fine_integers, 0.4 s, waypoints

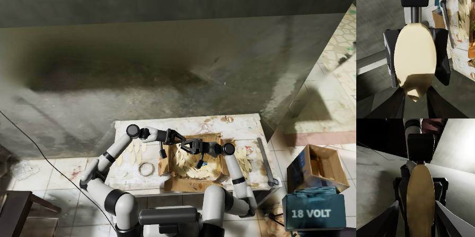R 367 -60 378, 4 97 23, -30 -21 93, 42. L 393 -66 390, -8 -95 -29, 31 25 -92, 25. Camera -128 -41 1332, 57 -1 -82, -4 -100 -2
36706,-6003,37822,-2370,17893,22403,4244,39291,-6586,38969,4634,23826,-17944,2492

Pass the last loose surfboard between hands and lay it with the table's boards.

36708,-7007,37675,-2394,17791,22491,4344,39291,-6586,38969,4634,23826,-17944,2088
